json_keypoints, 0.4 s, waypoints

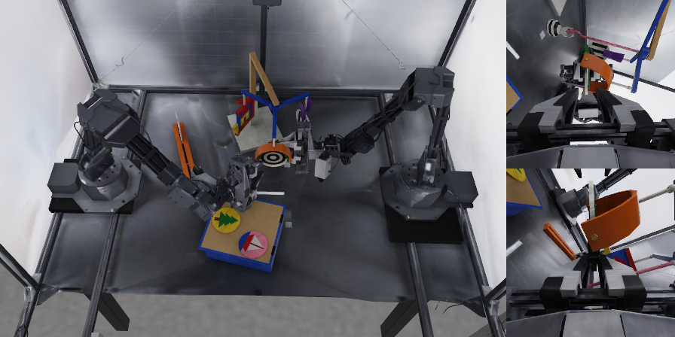R 48 -33 175, -1 100 -1, 36 2 93, 8. L -54 4 217, 77 -55 -31, 37 0 93, 27. Camera -742 4 1206, 57 1 -82, 3 -100 0
{"right": {"points": [49.2, -153.5, 177.2, 43.2, -33.7, 162.4, 53.4, -33.2, 188.4]}, "left": {"points": [-147.3, 70.7, 253.6, -45.8, 4.3, 238.5, -63.1, 4.3, 195.0]}}

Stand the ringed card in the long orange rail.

{"right": {"points": [48.8, -156.4, 177.6, 44.4, -36.6, 166.2, 51.7, -36.3, 184.8]}, "left": {"points": [-123.0, 47.6, 238.1, -20.4, -17.1, 223.6, -36.7, -17.3, 180.9]}}
